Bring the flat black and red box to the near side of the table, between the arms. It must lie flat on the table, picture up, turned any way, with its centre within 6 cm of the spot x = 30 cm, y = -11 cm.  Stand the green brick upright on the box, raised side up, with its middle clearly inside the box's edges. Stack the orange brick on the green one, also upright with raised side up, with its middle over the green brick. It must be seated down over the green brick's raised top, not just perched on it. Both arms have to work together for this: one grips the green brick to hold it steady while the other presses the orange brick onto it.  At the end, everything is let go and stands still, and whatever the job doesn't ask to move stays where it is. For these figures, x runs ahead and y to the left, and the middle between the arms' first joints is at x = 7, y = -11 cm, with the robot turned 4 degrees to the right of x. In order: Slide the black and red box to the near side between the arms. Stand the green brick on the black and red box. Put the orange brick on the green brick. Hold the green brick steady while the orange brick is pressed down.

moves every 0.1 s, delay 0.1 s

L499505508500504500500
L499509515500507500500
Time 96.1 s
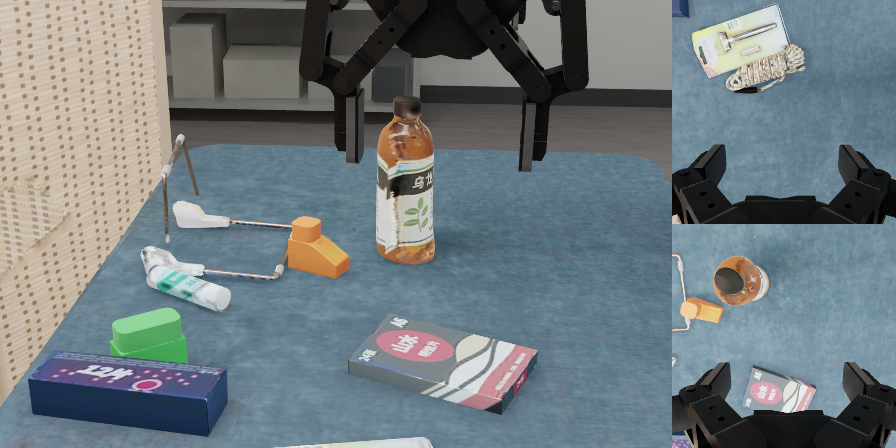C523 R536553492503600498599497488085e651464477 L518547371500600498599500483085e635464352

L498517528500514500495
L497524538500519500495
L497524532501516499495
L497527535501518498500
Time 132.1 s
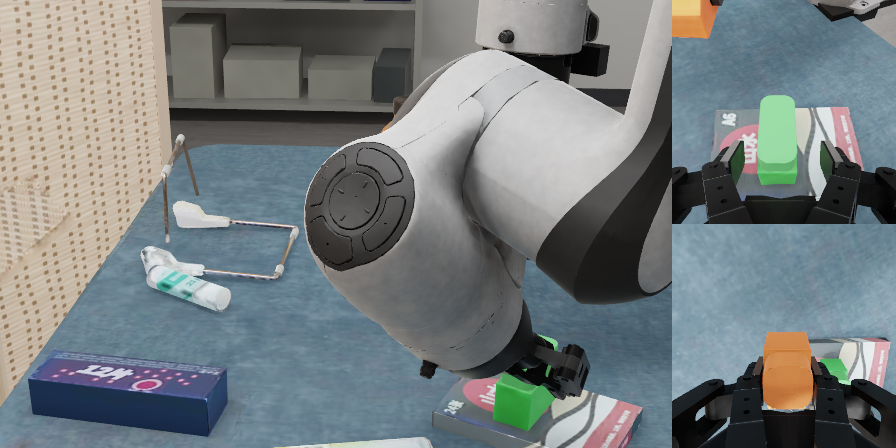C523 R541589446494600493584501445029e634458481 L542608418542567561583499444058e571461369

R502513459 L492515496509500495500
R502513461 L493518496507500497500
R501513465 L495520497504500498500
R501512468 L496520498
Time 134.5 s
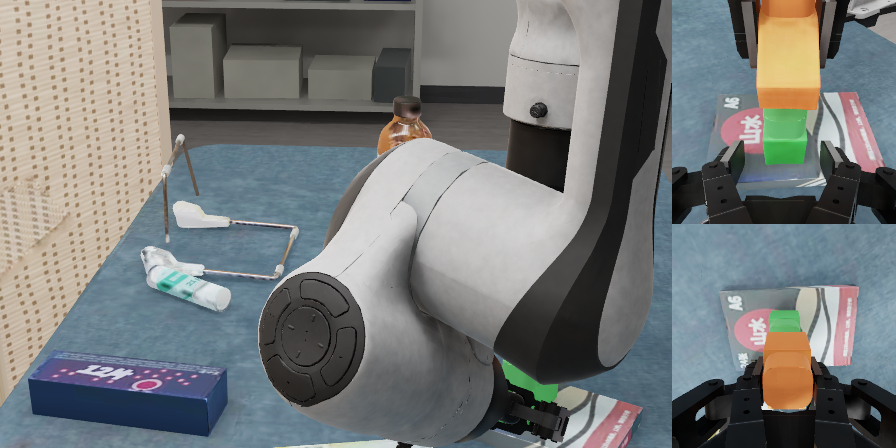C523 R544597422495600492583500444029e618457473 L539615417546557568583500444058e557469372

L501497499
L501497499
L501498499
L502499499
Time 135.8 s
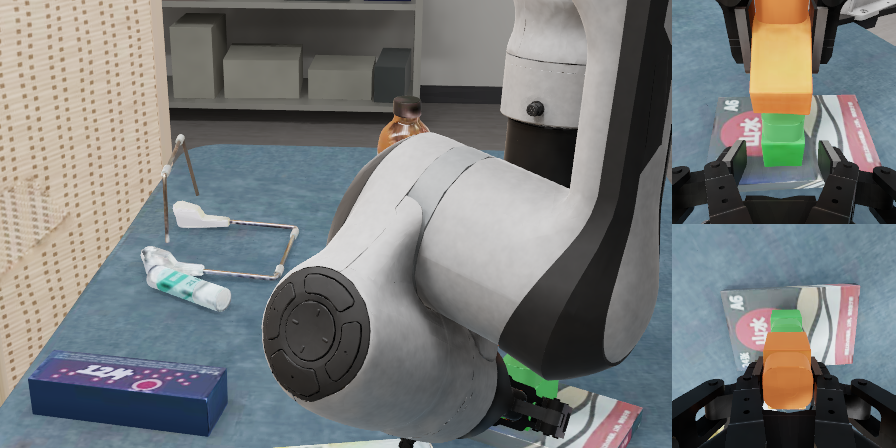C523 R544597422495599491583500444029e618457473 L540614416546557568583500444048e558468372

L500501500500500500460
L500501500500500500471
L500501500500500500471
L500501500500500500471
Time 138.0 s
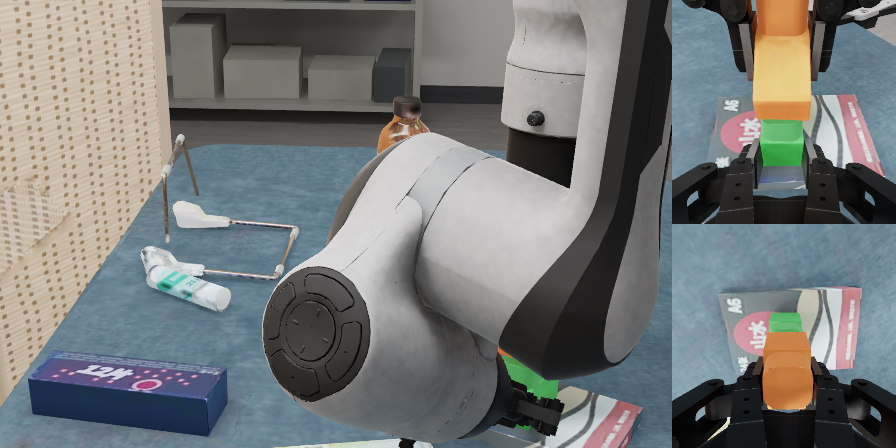C523 R544599423495599491583499444029e616457473 L540614416546557568583500444029e558468372

R500518502
R500518502
R499518502
R499516502
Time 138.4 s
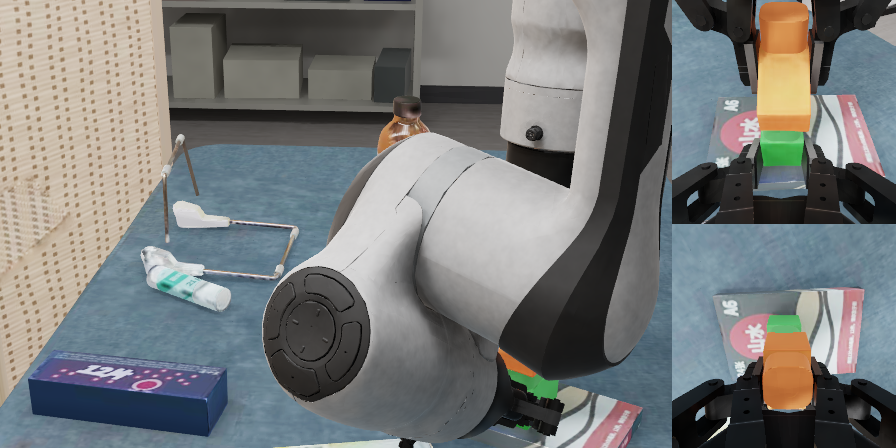C523 R544602423495599491583499444029e612457471 L540614416546557568583500444029e558468372

R499514503
R499512503
R499510503
R499510503
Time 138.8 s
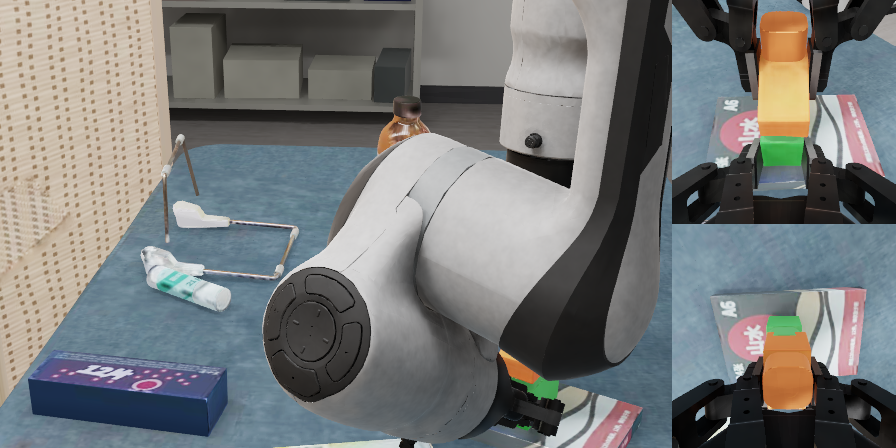C523 R544603422495599491583499444029e611457471 L540614416546557568583500444029e558468372

R499510503
R499510502
R500508501
R501505500
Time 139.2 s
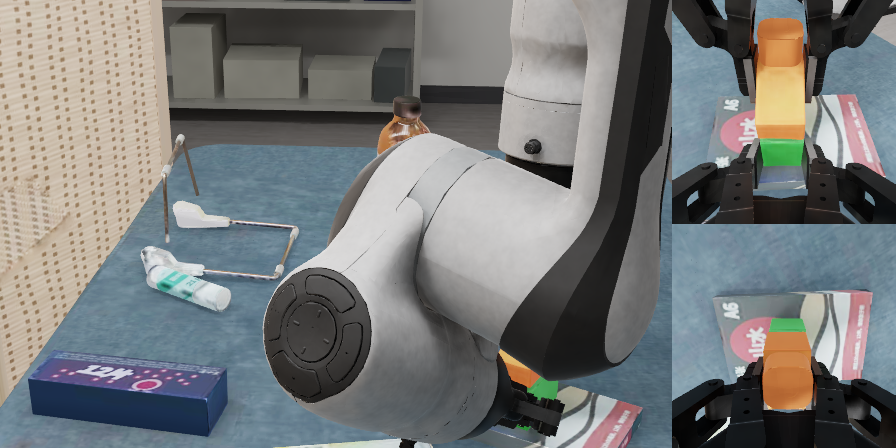C523 R544605423495599491583500445029e609457470 L540614417546557568583500444029e558468372

hold
hold
hold
hold
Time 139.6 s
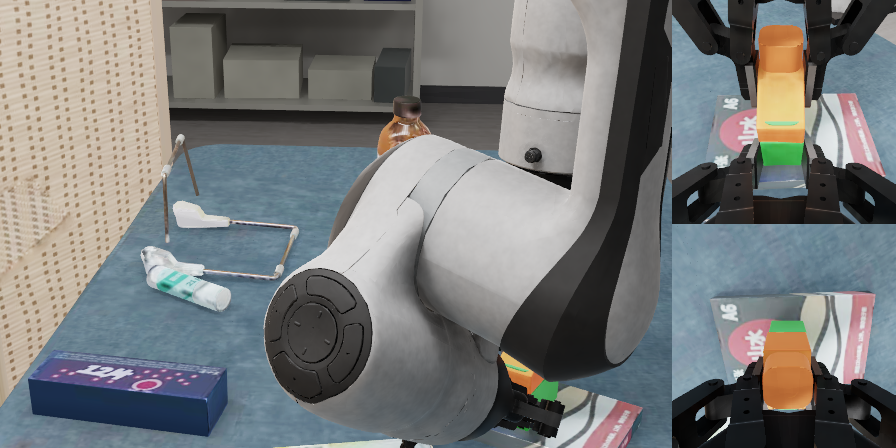C523 R544606423495599491583500445029e607458470 L540614416546558568583500444029e558468372

hold
hold
hold
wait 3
R500498500500500500527 L499499500500500500526
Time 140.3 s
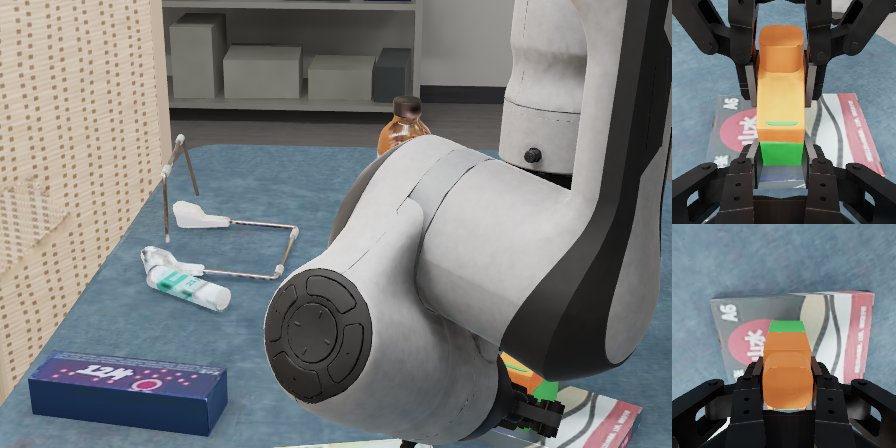C523 R544606423495599491583500444029e607458470 L540614416546558568583500444029e558468372

R500498500500500500527 L499499500500500500526
R500498500500500500527 L499499500500500500526
R500498500500500500519 L499499500500500500518
R500498500500500500507 L500499500500500500505
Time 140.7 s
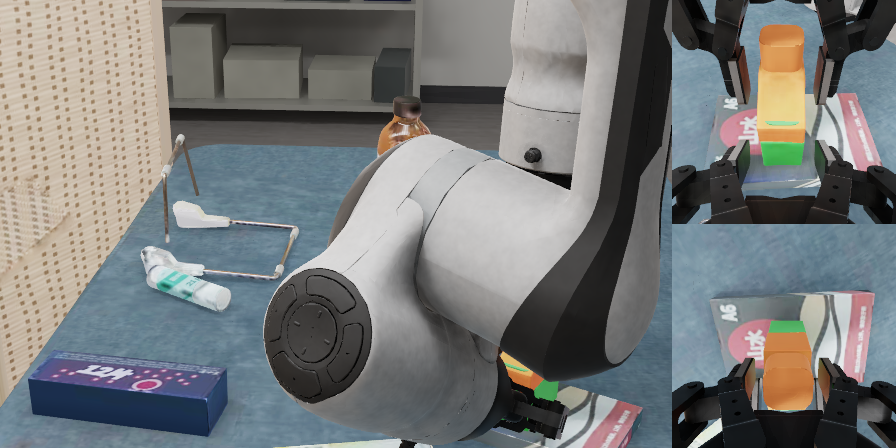C523 R544606423495599491583500444052e607458470 L540614416546558568583500444053e558468372

hold
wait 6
R499487500 L495492492
R500476500 L489485484
R499459500 L483472475
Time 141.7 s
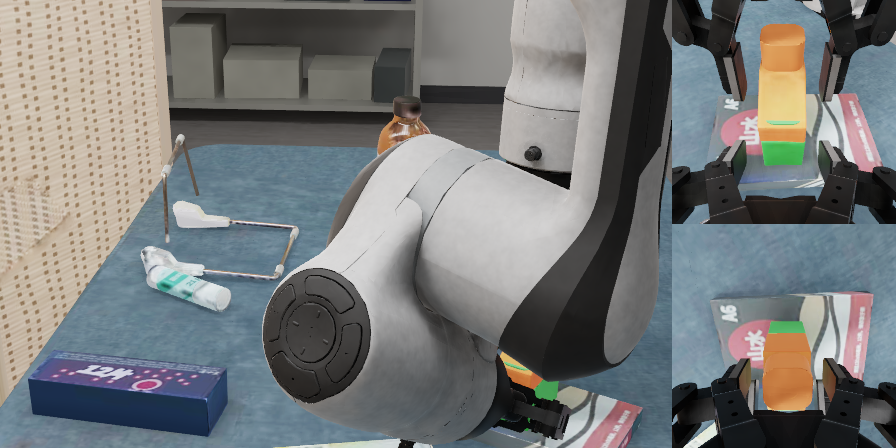C523 R544605423495600492583499444055e610458470 L539614416546557568583500444055e558468371

R499444499 L478461469
R500441499 L480453474
R501443499 L485450480
R503462499 L493463490
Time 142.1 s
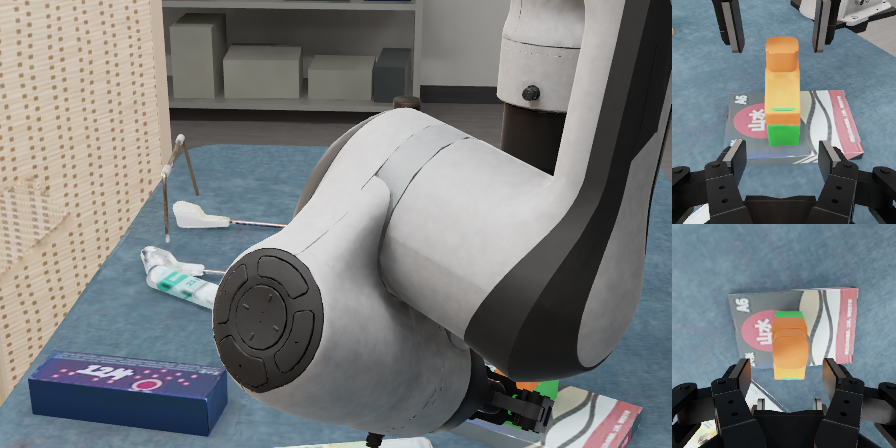C523 R543592424495600494582500443055e623457475 L534605408546557568582501443055e562465367

R504481498 L500477496
R504496497 L505490498
R504504497498499498500 L508497498
R504507498498499498500 L508500497
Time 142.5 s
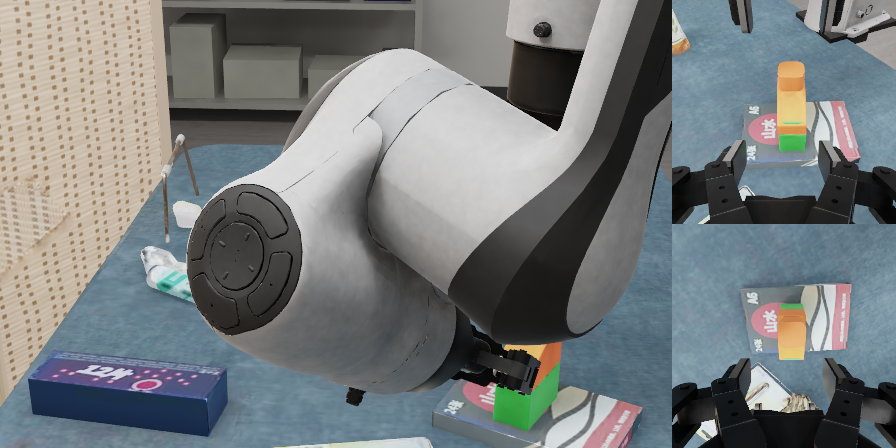C523 R543583424493600494582502443055e633458478 L531598407545557569583502444055e568462363

R503507497498499498500 L507500497
R503507497498499498500 L505499498
R502506498 L503498499
R500505498 L501498500
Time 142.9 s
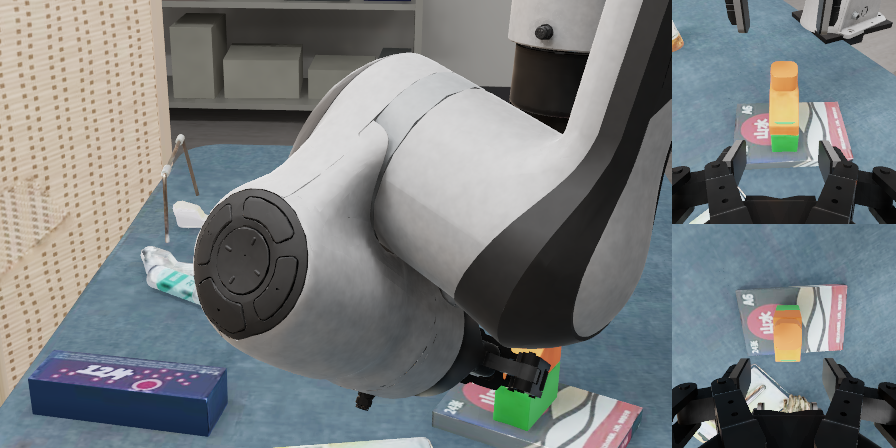C523 R544583424494600493582501443055e633458479 L533598406546557568583500444055e569461363

R498504498 L500498500
R497503498
R497502498
R498500498
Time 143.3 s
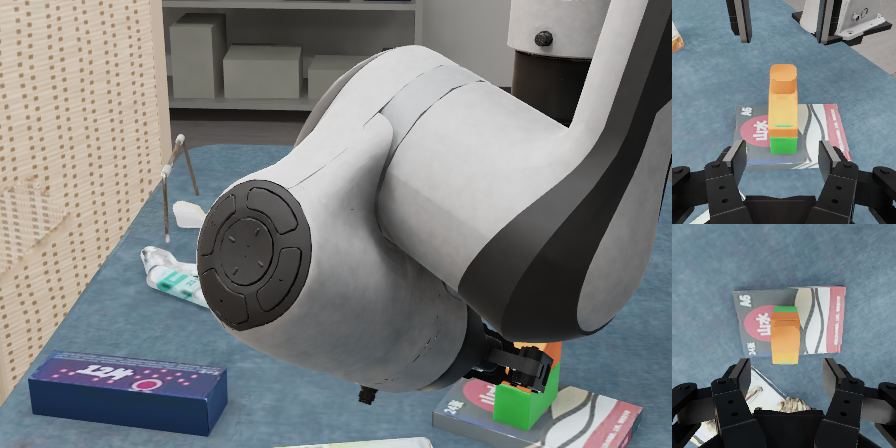C523 R544584424495600492583500444055e632458479 L533597406546557568583500444055e570461363

R498499499 L499502499
R499498499 L499502499
R499497499 L499502499
R499497499 L499502499
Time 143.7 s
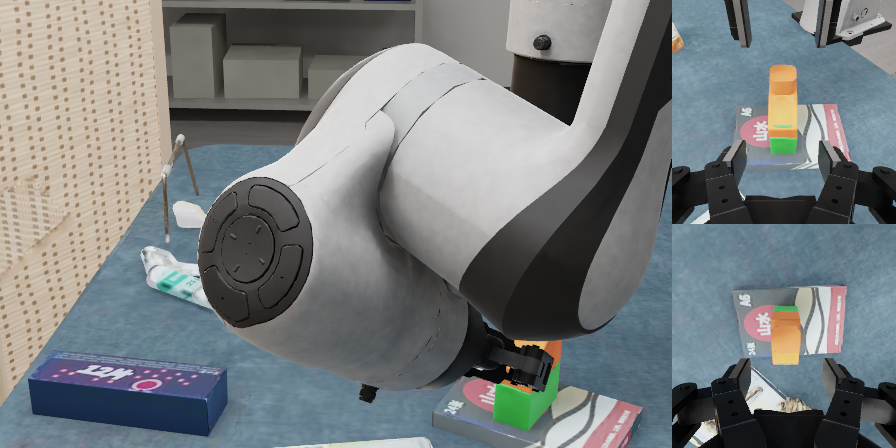C523 R544585423495600492583500444055e631458478 L533597406546557568583500444055e570461363

R499497499
R499498499
hold
hold
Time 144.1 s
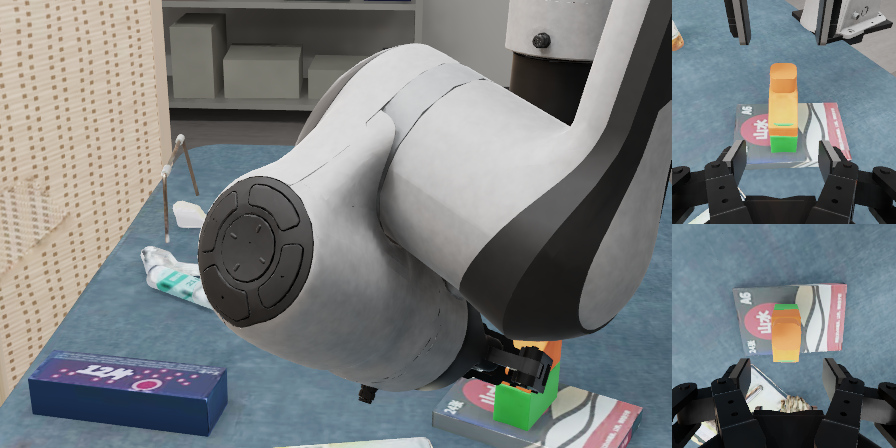C523 R544585423495600492583500444055e631458478 L533598406546558568583500444055e570461363

hold
hold
hold
hold
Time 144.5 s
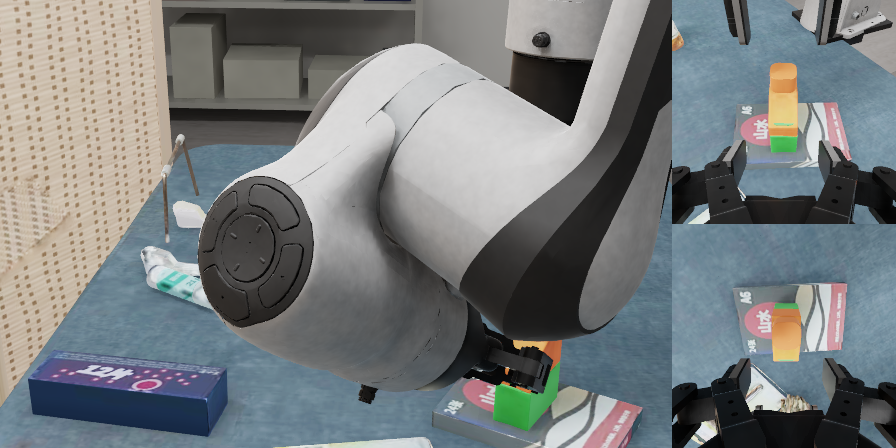C523 R544584423495599492583500444055e631458478 L533598406546558568583500444055e570461363

hold
hold
hold
hold
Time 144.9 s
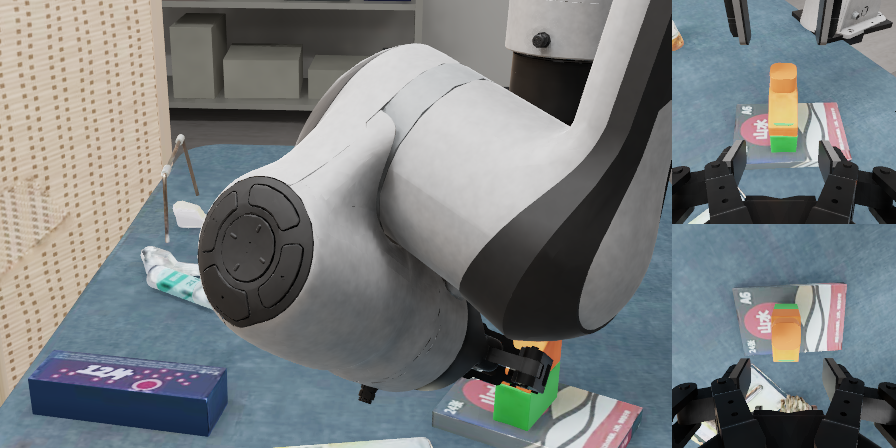C523 R544585423495600492583500444055e631458478 L533598406546558568583500444055e570461363

hold
hold
hold
hold
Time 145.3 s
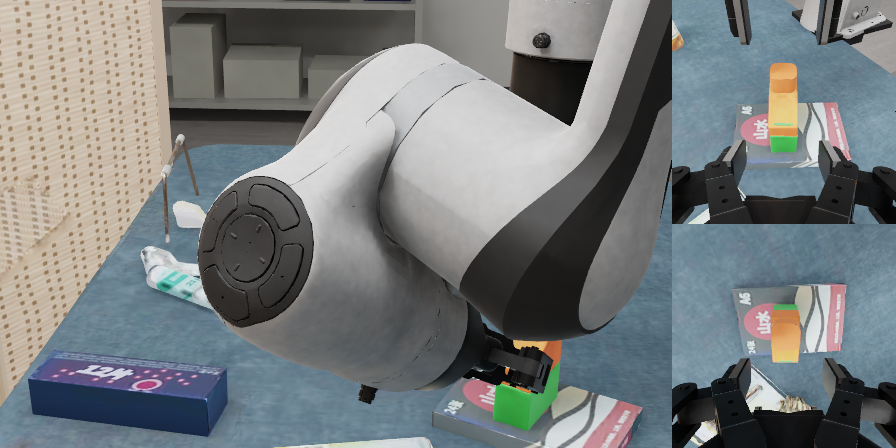C523 R544585423495600492583500444055e631458478 L533598406546558568583500444055e570461363

done
